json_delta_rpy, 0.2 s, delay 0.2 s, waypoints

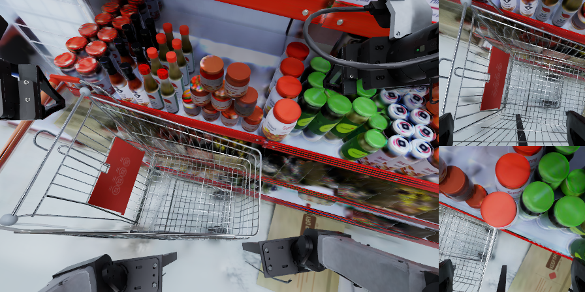R 283 -270 324, 51 0 -86, 3 -100 1, 87. L 276 264 319, 49 -1 -87, -5 -100 -1, 87. Camera 56 6 562, 44 -10 -89, -11 -99 5

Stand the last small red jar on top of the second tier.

{"right": {"position": {"x": -4.6, "y": -0.4, "z": -8.6}, "rotation": {"roll": 0.2, "pitch": 2.6, "yaw": -0.7}}, "left": {"position": {"x": 0.0, "y": -0.6, "z": 0.0}, "rotation": {"roll": 0.0, "pitch": 0.3, "yaw": -0.8}, "grip": 0.88}}
